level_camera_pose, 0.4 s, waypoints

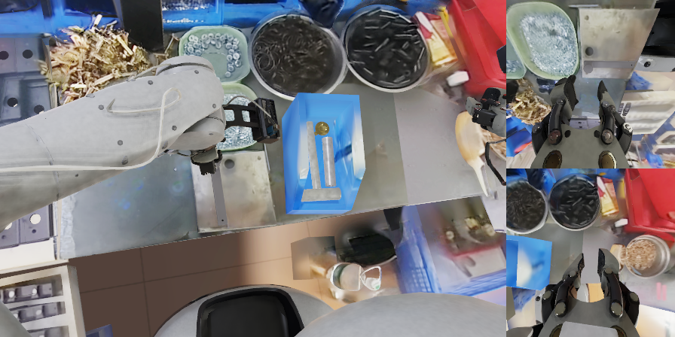R 508 677 310, -9 76 64, 99 0 14, 25. L 47 770 221, 17 98 4, 17 1 -99, 37. Camera 877, 16 96 25, 99 -16 0
R627669327491576564599500514025 L512693305517598504517501401037

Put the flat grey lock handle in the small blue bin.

R627669327491576564599500514026 L512706305517598504517501401036
